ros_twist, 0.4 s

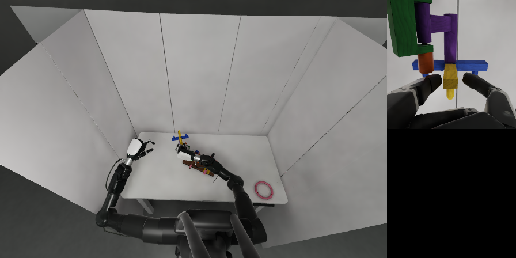R 569 136 211, 97 22 -3, -22 97 0, 26, tips -8 126 177, -6 174 177, -9 119 109, -35 125 113, -59 129 105. L 465 308 332, 47 -66 -58, 60 -24 76, 26, tips 8 125 180, 8 175 178, 12 121 112, 39 124 115, 64 129 106. Camera -107 55 1200, 64 -1 -77, 1 -100 1

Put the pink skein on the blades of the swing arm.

right_twist: {linear: {x: -0.089, y: -0.077, z: 0.033}, angular: {x: 0.12, y: 0.13, z: -0.12}}
right_gripper: {position: 0.032}
right_thumb: {thumb_x: 0.000, thumb_y: 0.000, thumb_z: 0.000}
right_index: {index_x: 0.000, index_y: 0.000, index_z: 0.000}
right_middle: {middle_x: 0.000, middle_y: 0.000, middle_z: 0.000}
right_ring: {ring_x: 0.000, ring_y: 0.000, ring_z: 0.000}
right_little: {little_x: 0.000, little_y: 0.000, little_z: 0.000}
left_twist: {linear: {x: 0.000, y: 0.000, z: 0.000}, angular: {x: 0.00, y: 0.00, z: 0.00}}
left_gripper: {position: 0.032}
left_thumb: {thumb_x: 0.000, thumb_y: 0.000, thumb_z: 0.000}
left_index: {index_x: 0.000, index_y: 0.000, index_z: 0.000}
left_middle: {middle_x: 0.000, middle_y: 0.000, middle_z: 0.000}
left_ring: {ring_x: 0.000, ring_y: 0.000, ring_z: 0.000}
left_little: {little_x: 0.000, little_y: 0.000, little_z: 0.000}
